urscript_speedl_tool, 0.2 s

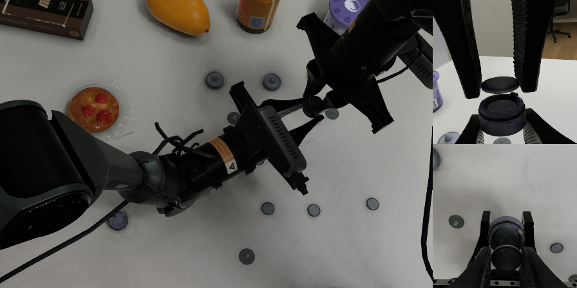R 196 567 309, -13 99 -1, 53 6 -85, 18. L 193 611 310, 84 6 53, 53 6 -85, 25. Camera 708, 10 92 39, 99 -10 0

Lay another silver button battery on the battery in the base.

speedl(in_tool([0.008, 0.000, 0.014, 0.00, 0.00, 0.00]), a=5) # right
rq_move(245) # right
speedl(in_tool([0.002, 0.004, 0.000, -0.02, 0.01, 0.02]), a=5) # left
rq_move(241) # left
